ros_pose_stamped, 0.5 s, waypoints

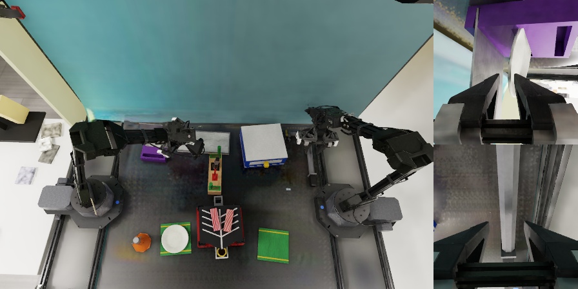R 234 -375 55, -25 0 -97, -3 -100 1, 39. L 252 242 89, 29 64 -71, -95 30 -12, 16. Camera -232 8 1034, 44 1 -90, 4 -100 1
right_pose: {position: {x: 0.2338, y: -0.3753, z: 0.0545}, orientation: {x: 0.992, y: -0.013, z: -0.124, w: 0.002}}
right_gripper: {position: 0.0388}
left_pose: {position: {x: 0.2517, y: 0.2419, z: 0.0894}, orientation: {x: -0.563, y: 0.733, z: 0.179, w: 0.337}}
left_gripper: {position: 0.0155}

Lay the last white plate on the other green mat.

right_pose: {position: {x: 0.2340, y: -0.3753, z: 0.0545}, orientation: {x: 0.992, y: -0.013, z: -0.124, w: 0.002}}
right_gripper: {position: 0.0398}
left_pose: {position: {x: 0.2510, y: 0.2434, z: 0.0883}, orientation: {x: -0.562, y: 0.732, z: 0.181, w: 0.339}}
left_gripper: {position: 0.0000}
